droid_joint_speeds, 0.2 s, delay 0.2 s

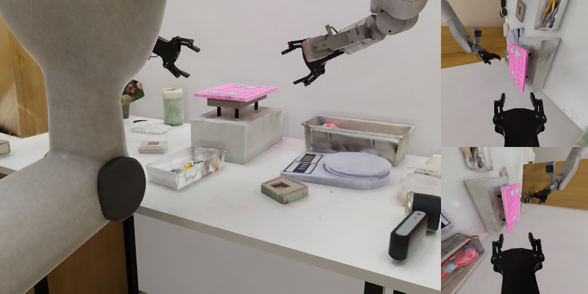R joints 84 48 -105 -62 -41 -58 -26, 524 -125 227, 13 90 -42, -3 43 90, 69. L joints -83 59 103 -77 33 -49 13, 500 170 225, 29 -86 -43, -4 43 -90, 69. Camera -434 -532 325, 81 52 -28, 54 -84 0

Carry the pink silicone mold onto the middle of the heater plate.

[0.00, 0.00, 0.00, 0.00, 0.01, 0.00, 0.01, 0.00, 0.01, 0.00, 0.00, 0.00, 0.01, 0.00, 0.01, 0.00]
